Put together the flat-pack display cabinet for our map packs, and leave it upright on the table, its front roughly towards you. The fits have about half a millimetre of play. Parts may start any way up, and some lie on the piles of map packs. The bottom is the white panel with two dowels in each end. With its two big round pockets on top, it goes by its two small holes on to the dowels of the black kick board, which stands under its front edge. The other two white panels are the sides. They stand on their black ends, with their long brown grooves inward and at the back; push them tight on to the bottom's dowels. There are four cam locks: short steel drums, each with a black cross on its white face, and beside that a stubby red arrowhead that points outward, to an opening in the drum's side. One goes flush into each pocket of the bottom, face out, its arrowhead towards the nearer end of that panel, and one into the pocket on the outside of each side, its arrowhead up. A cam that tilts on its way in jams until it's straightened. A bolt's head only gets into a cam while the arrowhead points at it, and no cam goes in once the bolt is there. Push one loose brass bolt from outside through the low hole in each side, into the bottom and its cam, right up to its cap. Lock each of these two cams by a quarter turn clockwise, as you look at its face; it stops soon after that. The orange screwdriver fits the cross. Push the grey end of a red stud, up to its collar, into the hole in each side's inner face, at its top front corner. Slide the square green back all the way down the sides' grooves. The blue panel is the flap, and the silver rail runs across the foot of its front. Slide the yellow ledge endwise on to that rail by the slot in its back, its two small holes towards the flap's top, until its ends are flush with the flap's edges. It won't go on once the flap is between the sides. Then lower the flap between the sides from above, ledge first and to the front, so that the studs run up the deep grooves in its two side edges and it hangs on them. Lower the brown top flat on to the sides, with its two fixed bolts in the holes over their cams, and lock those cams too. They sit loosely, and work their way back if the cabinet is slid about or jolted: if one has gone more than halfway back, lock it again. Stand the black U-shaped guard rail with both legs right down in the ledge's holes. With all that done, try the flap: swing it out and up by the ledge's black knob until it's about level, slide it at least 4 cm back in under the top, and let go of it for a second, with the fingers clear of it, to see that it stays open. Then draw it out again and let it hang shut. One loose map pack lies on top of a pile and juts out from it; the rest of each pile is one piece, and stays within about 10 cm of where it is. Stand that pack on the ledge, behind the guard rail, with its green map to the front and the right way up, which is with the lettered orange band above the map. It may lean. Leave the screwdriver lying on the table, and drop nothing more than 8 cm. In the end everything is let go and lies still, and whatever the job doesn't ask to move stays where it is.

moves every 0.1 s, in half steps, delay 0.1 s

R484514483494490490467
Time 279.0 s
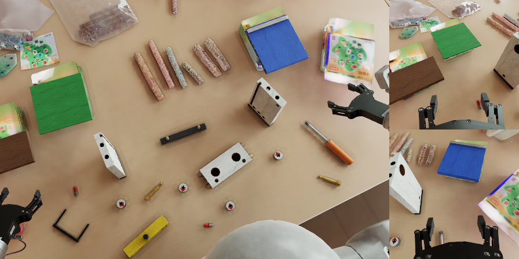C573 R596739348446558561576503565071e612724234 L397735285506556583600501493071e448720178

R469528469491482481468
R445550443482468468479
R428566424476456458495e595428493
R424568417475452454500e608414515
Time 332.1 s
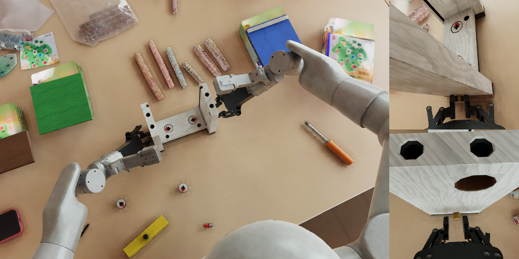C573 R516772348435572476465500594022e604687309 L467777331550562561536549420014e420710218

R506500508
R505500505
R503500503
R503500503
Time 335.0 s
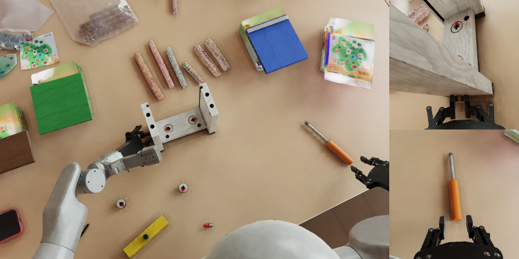C573 R617772308447561559574499567034e648654265 L467777331550562561536549420014e420710218

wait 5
R493512510500496500500
R485524523500494500500
R479530531
R474530532501496502500
R475526528501496502493
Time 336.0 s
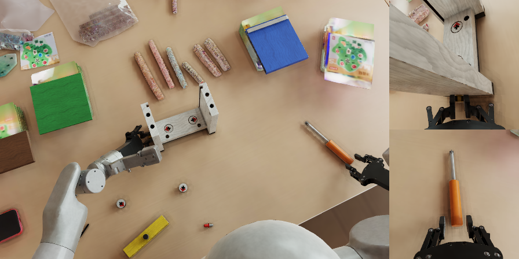C573 R615778312445561557572499569034e648658267 L467777331550562561536549420014e420710218

R476522527500498500493
R485512517500498500489
R493502509502500501493
R501500502500500500474
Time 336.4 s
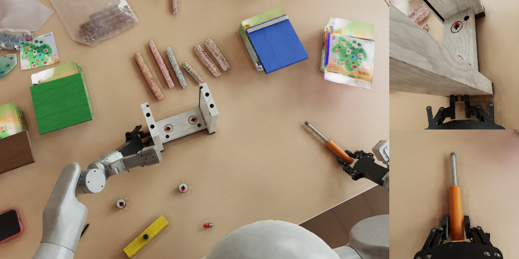C573 R611781316444561557571500570025e647662269 L467777331550562561536549420014e420710218

R500500500500500500477
R500500500500500500481
R499500502500500500481
R500500500500500500481
hold
R500482500
R500464500
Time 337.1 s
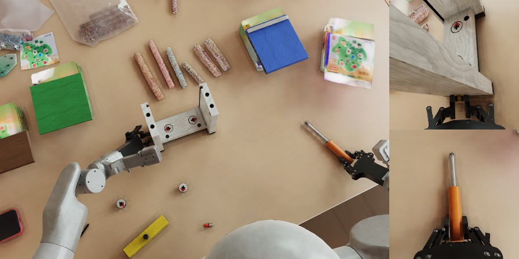C573 R611781316444561557571500570020e647661268 L467777331550562561536549420014e420710218

R494438500504494499490
R485420496507488498490
R459418484516470494490
R437424472523454492490
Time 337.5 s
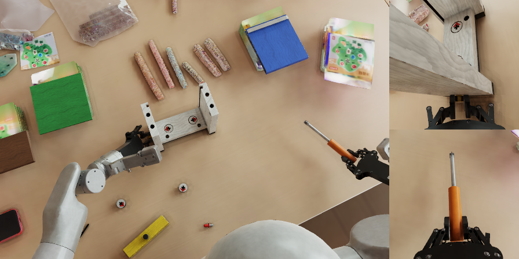C573 R607769313440560553564496576020e648651263 L467777331550562561536549420014e420710218

R428430476527450491490
R428432482529450492490
R425440492534452491490
R424444498538452490490
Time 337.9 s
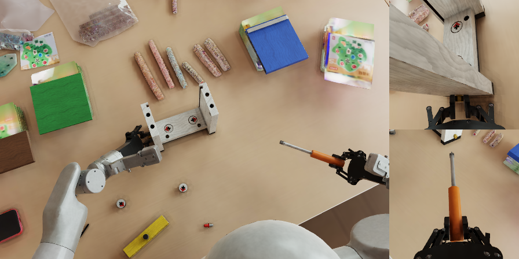C573 R592755307426555538530476592020e648643258 L467777331550562561536549420014e420710218

R424450504540454492490e497490497
R428456511541456493490e499496502
R428464505541456493490
R426462511543456493490
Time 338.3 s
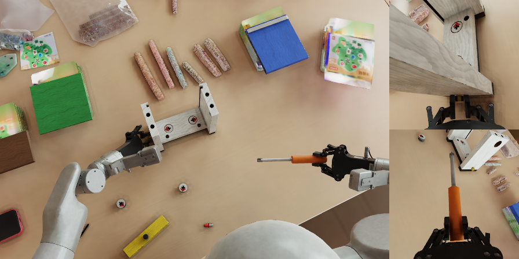C573 R577747307419552526495448585020e648642257 L467777331550562561536549420014e420710218

R424460518547456496490
R424460520549458497490
R426464521549460497490
R428464519548460499490
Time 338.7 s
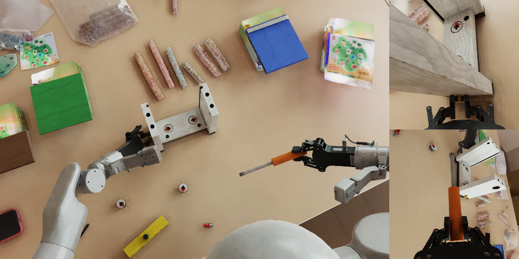C573 R562740309414549516467425557020e648646258 L467777331550562561536549420014e420710218

R428466521548458501490
R428468521548458501490
R429468524549460501490
R430470522549460501490
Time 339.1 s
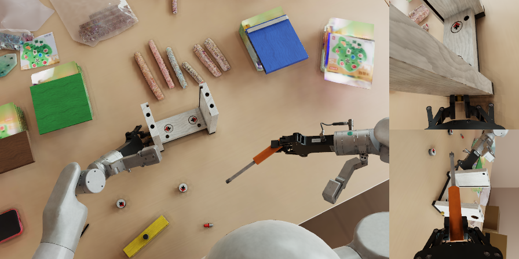C573 R548735313412547505454412515020e648654263 L467777331550562561536549420014e420710218

R431472522549458501490
R433474523548458501490
R433476523548458501490
R433478523547458503490
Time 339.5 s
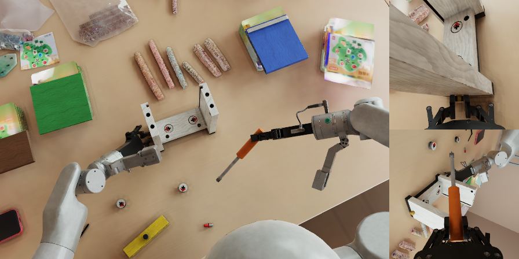C573 R535731317413549495455416469020e646663272 L467777331550562561536549420014e420710218

R435482525546458500490
R435484525546456500490
R434484527546456500490e451556563
R438490528544456498490e445552564
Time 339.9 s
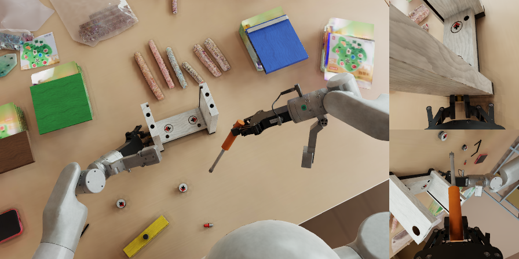C573 R523729322417554485471435430020e639672285 L467777331550562561536549420014e420710218

R438500528540456497490
R438502535541456493490
R439504541544456491490
R438506545544454491490
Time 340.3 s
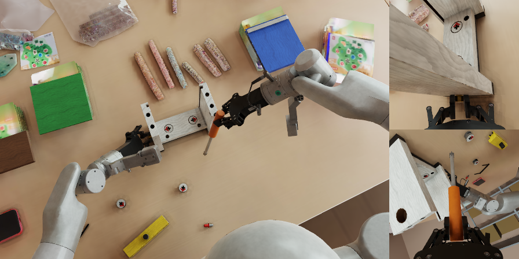C573 R513731329427564478495463407020e626679298 L467777331550562561536549420014e420710218

R439510547544454491490
R440512550543456489490
R451510540534464491490
R460506531527472493490
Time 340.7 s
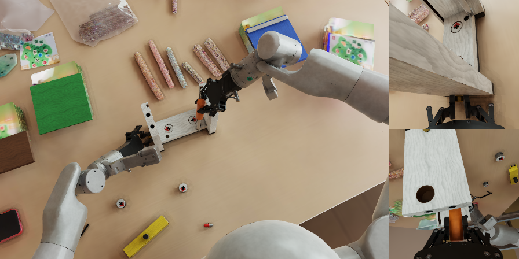C573 R502735339440577478525492403020e610677310 L467777331550562561536549420014e420710218

R479504517514486496490e470468519
R491498504e491474510
R500496506
R499496502
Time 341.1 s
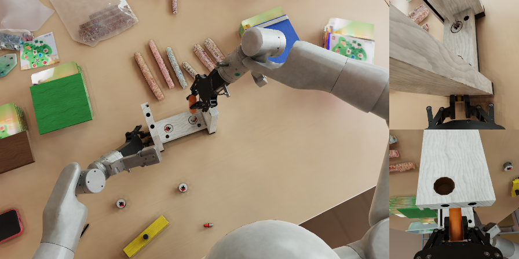C573 R498735342444580479534499406020e603672313 L467777331550562561536549420014e420710218

hold
hold
hold
R500502500500492500490
R498502499500484500490
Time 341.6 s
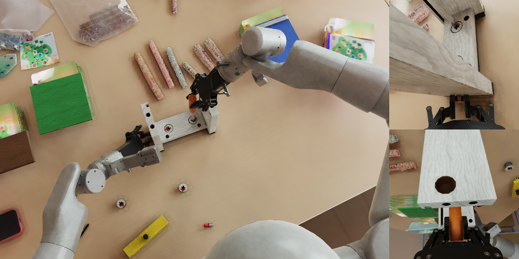C573 R498735342444580479535500406020e603672314 L467777331550562561536549420014e420710218

R498504501501490498490
R498504501e490470507
R500504500e494464507
R502500509
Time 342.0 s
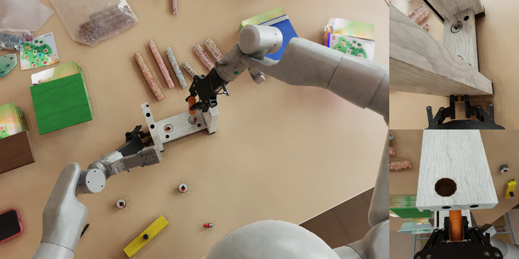C573 R498737341445580475540499408020e601670315 L467777331550562561536549420014e420710218

R499502504
R499504502
R500506500e495476503
R500506500e493472504
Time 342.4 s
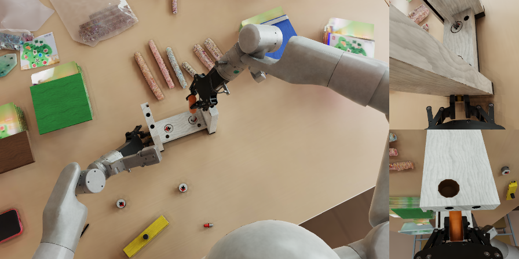C573 R498737342445580476540499408020e600667315 L467777331550562561536549420014e420710218

hold
hold
hold
hold
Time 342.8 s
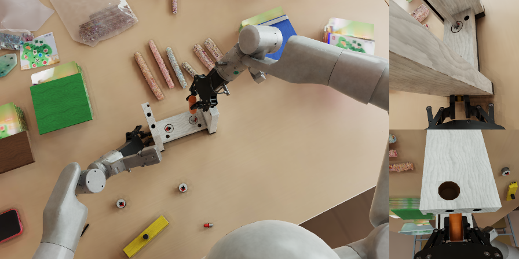C573 R498738342446580476540499408020e600664315 L468777331550562561536549420014e420710218

R498500499500506500490
R498502501500514500490
R500502500499524502490
R502500501499532502490
R502498501500534500490
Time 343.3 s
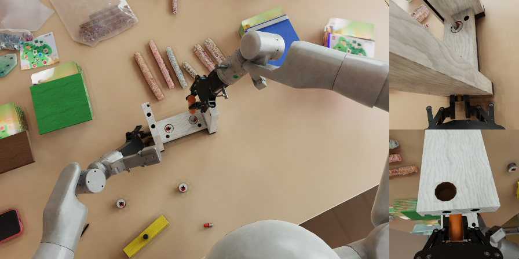C573 R498738342443580484527500404020e603665314 L468777331550562561536549420014e420710218

R501498498500534500490
R501500498502534501490
R502500499502534501490
R502500499499532502490
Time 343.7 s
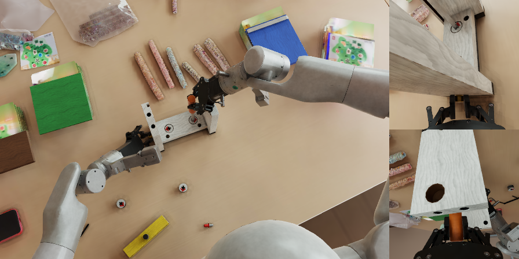C573 R498738342441581500501500400020e609668312 L468777331550562561536549420014e420710218

R502502499499532502490
R501502498500534500490
R501502496500534500490
R501502496500532500490
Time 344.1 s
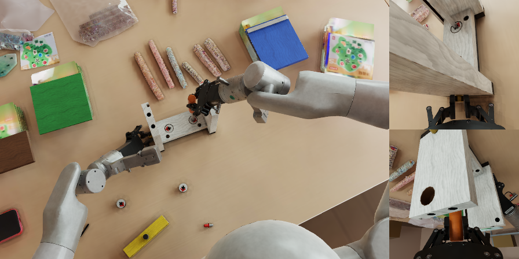C573 R498737343442580515475500403020e611673310 L468777331550562561536549420014e420710218

R501502498500532500490
R499502498500534500490
R499504498500534500490
R499504498500532500490e485516502
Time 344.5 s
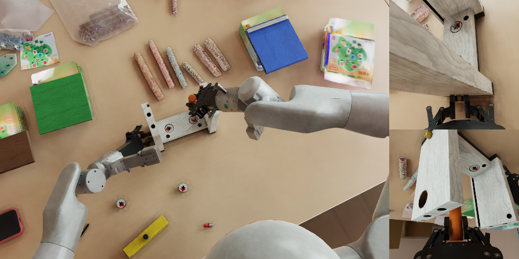C573 R498737343448580529451501413020e610679309 L468777331550562561536549420014e420710218

R499502496500532500490e482514505
R497500497502532501490
R497500497502532501490
R497500497500532500490
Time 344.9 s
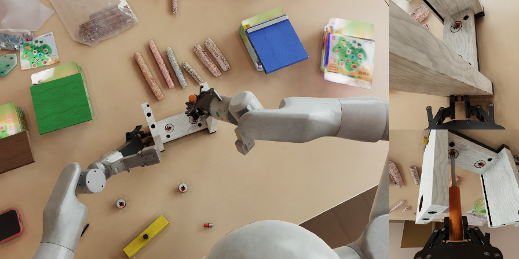C573 R499738343457580542431501428020e606682310 L468777331550562561536549420014e420710218

R497500497499534502490
R497500497499534502490
R497502497500532500490
R495500496500532500490e454474523
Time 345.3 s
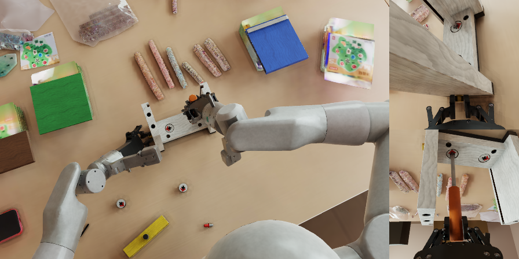C573 R499738343469580552415501448020e599685311 L468777331550562561536549420014e420710218

R495500496500534500490e448410539
R496496501502524499490
R496494501502514499490
R496494501502502501490e483444510
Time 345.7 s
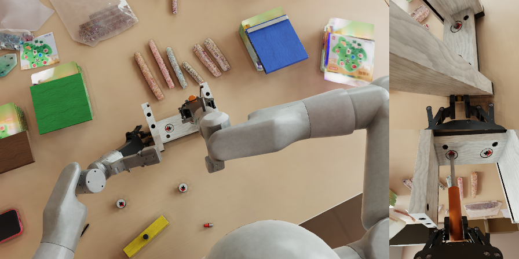C573 R499738343481580557405501468020e591674316 L468777331550562561536549420014e420710218

R496494499500490500490e500450506
R498488501500492500490
R499486502
R498478499e495458503
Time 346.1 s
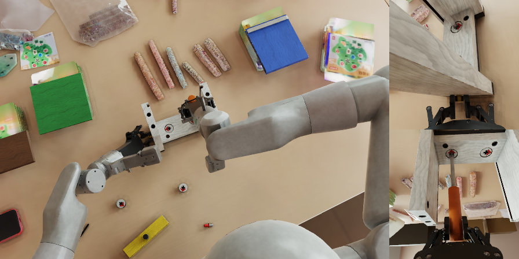C573 R498737343480580556406501465020e589666318 L468777331550562561536549420014e420710218

R500468500e493444502
R496470505
R496486505
hold
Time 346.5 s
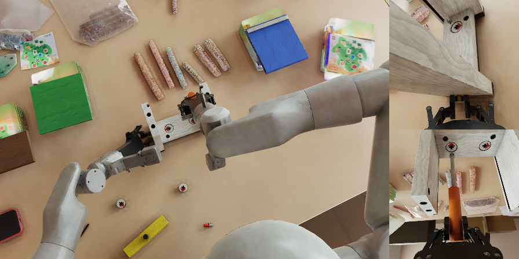C573 R498733343480580557406501465020e589659318 L468777331550562561536549420014e420710218

hold
R493502496506488508490
R489502495511476513490
R491504495516464519490
R485506494520454526490e576504480
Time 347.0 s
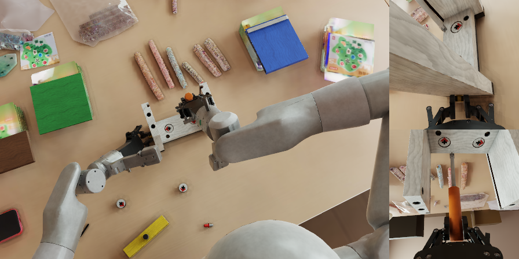C573 R495732343465574558412496453020e594660317 L468777331550562561536549420014e420710218

R490510491518450524490e577506476
R491508493517450519490
R493508496515450514490
R494512498514450508490
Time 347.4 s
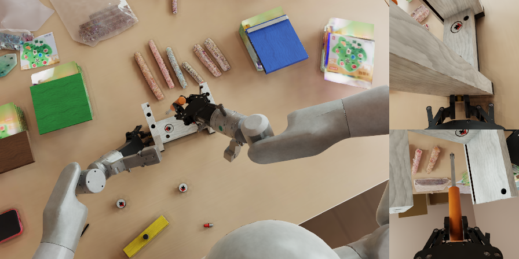C573 R490732340432557546439492421020e607660313 L468777331550562561536549420014e420710218

R493508502514450502490
R489504501513448497490
R487502503511448491490e488490505
R485504502511448484490e472488513
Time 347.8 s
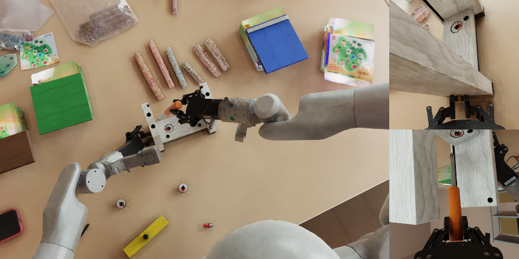C573 R487734337418553520476499403020e610659311 L468777331550562561536549420014e420710218

R479500502508448477490
R477500500506448472490
R475496499507450469490
R477500500506450464490
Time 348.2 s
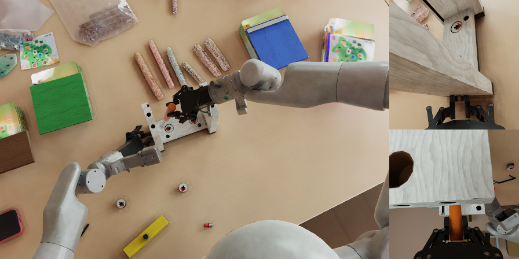C573 R484735336426567490516503401020e599654315 L468777331550562561536549420014e420710218

R477496500504460472490
R479498500504470478490
R490502499503484488490
R493500502
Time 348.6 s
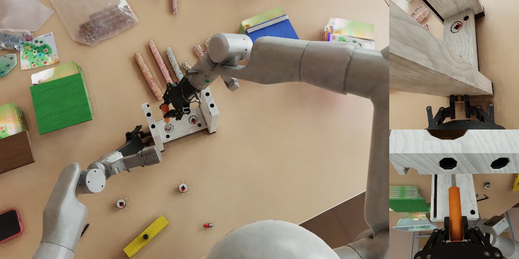C573 R481735335445579474542499409020e582649318 L468777331550562561536549420014e420710218

hold
hold
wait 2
L502500501500500500490
L503500503
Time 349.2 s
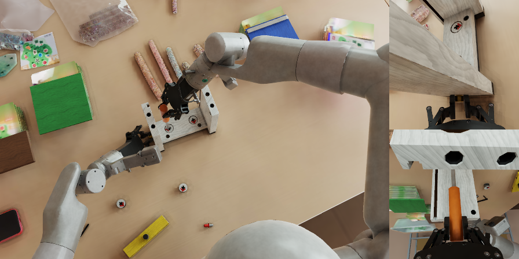C573 R480735335446580474543500409020e581648318 L468777331550562561536549420013e420710218

L503500503
L504498501
hold
hold
R501502502501502498490
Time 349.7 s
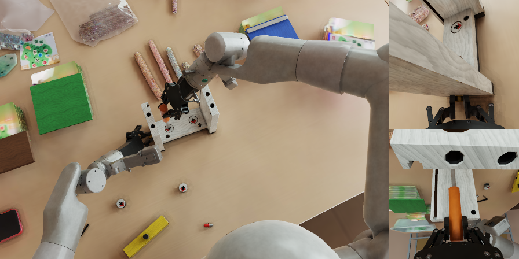C573 R480735335446580474543500409020e581648318 L468777331550562560536549420013e420710218

R503502503501504498490
hold
hold
hold
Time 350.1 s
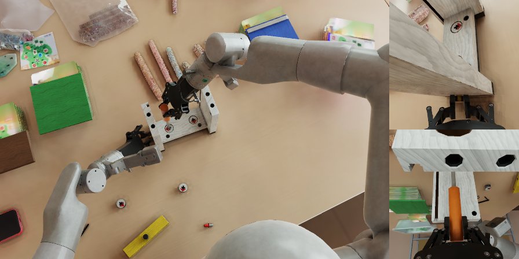C573 R481736336446580475541500409020e581648318 L468777331550562560536549420013e420710218

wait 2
R500502500501498498490
hold
R500504500
R500506500
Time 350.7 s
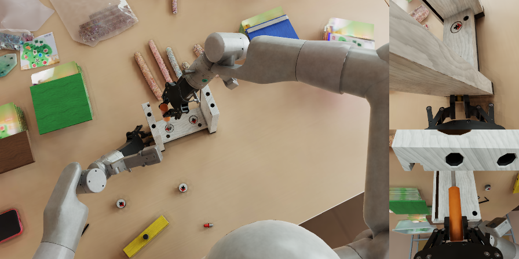C573 R481736336446581475541500409020e580648318 L468777331550562560536549420013e420710218

R500508500
R501508498
R501508498
R500508500
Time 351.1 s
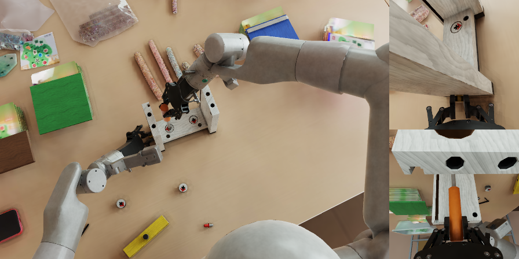C573 R481736336447581475541500409020e580649318 L468777331550562560536549420013e420710218

R500508500
R500506500
R500504500
hold
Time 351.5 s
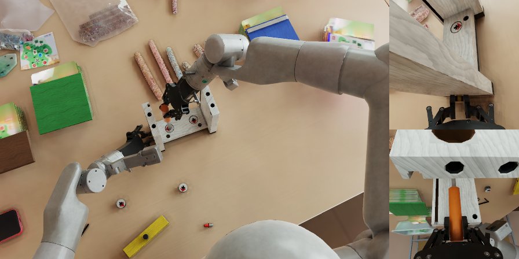C573 R481737336447581475542500409020e580649318 L468777331550562560536549420013e420710218

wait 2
R500502500500508500490
R500502500500516500490
R500500500500528500490
R500498500500536500490
R502498499502536501490
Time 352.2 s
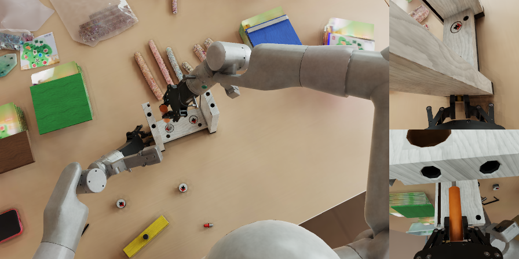C573 R480738336444581484527500404020e584649318 L468777331550562560536549420013e420710218

R502498499502536501490
R502498499500538500490
R502498499499538502490
R502498499499536502490
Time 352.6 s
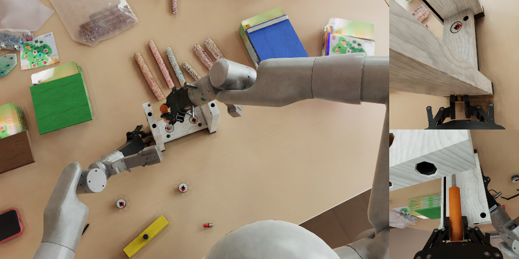C573 R480738336442581501498501400020e589650317 L468777331550562560536549420013e420710218

R501500498500536500490
R501500498500536500490
R501498496500536500490e506532502
R501498498500538500490e499534502
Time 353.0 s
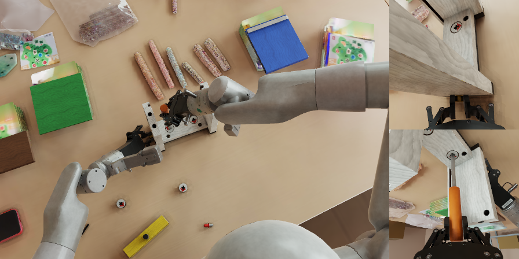C573 R481738336444581518471501404020e591654317 L468777331550562560536549420013e420710218

R499502496500538500490
R499502496500536500490
R499502496502536501490
R497500495502536501490
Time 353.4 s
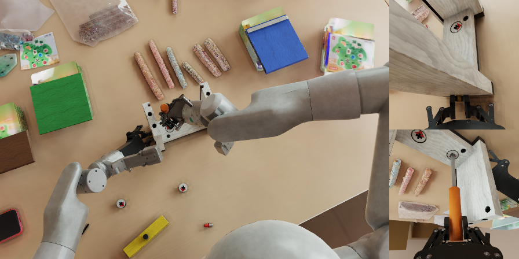C573 R481738337452581534444501417020e589659318 L468777331550562560536549420013e420710218

R497500497500536500490
R497500497500536500490
R497500497500536500490
R497500497500536500490
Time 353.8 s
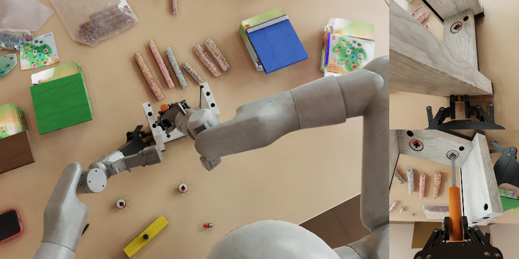C573 R481738337463581546423501436020e582662319 L468777331551562560536549420013e420710218

R497502497500536500490
R497502497500536500490
R497502497500538500490e443488497
R497500497500530500490e449474496
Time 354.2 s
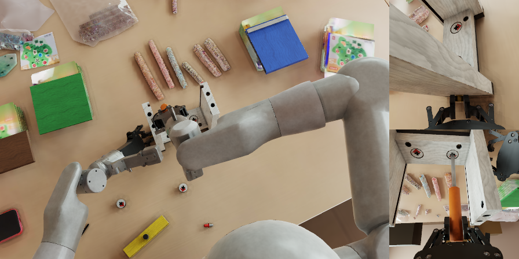C573 R481738337477580555408501460020e573665318 L468777331551562560536549420013e420710218

R497498497502518499490
R497498497500502500490
R498498499500490500490e502462501
R500494500499492502490e499450498
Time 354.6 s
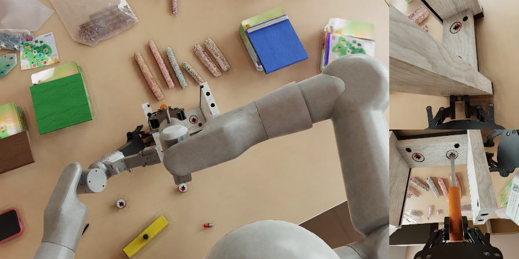C573 R481738336483580557405502469020e566661318 L468777331551562560535549420013e420710218

R499486502
R498474499
R498466499e493454494
R498476499e491458493
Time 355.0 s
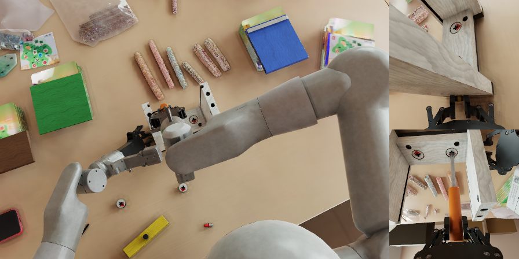C573 R481736336481581556405501467020e567655317 L468777331551562560535549420013e420710218

R496484505
hold
hold
hold
